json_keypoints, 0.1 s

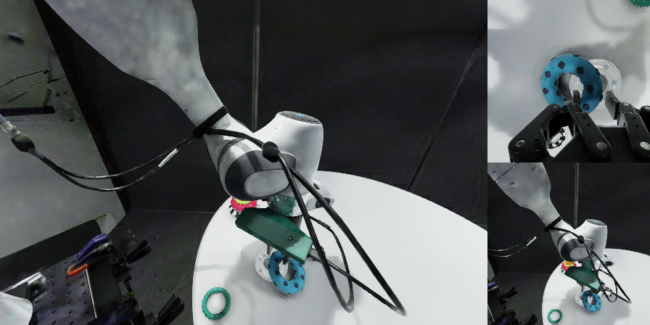R 512 -263 56, -2 2 -100, -19 98 2, 41. Camera 254 -417 473, 60 64 -48, 72 -69 -1
{"arm": {"points": [514.2, -265.4, 176.1, 517.7, -293.3, 55.5, 506.4, -233.4, 56.7]}}

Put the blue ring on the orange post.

{"arm": {"points": [498.1, -226.6, 191.1, 507.9, -283.1, 81.4, 497.7, -225.3, 67.4]}}
